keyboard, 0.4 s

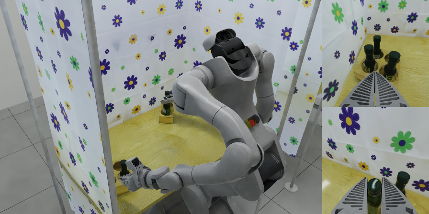R 22 1013 1558, -79 48 38, 43 0 90, 39. L -179 1037 933, -57 61 55, 69 0 72, 0. Camera 1153, 0 56 83, 100 0 0

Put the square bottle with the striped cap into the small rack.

R> f5 z23
